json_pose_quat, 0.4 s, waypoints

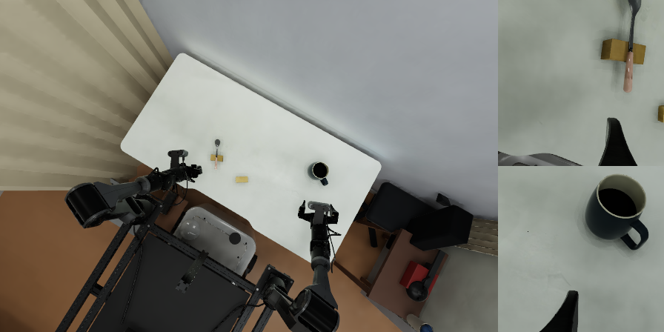R 363 -304 181, 63 13 -77, 37 -92 15, 100. L 239 216 157, 40 -16 -90, 49 -80 35, 38. Camera 277 -26 1189, 8 5 -100, 50 -87 0
{"right": {"position": [0.363, -0.304, 0.181], "rotation": [0.006, 0.919, 0.202, 0.339], "gripper": 0.100}, "left": {"position": [0.239, 0.216, 0.157], "rotation": [0.137, 0.932, 0.287, 0.174], "gripper": 0.038}}

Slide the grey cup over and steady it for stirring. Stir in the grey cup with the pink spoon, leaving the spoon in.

{"right": {"position": [0.415, -0.301, 0.155], "rotation": [-0.060, 0.888, 0.212, 0.405]}, "left": {"position": [0.263, 0.179, 0.120], "rotation": [0.098, 0.930, 0.274, 0.224]}}
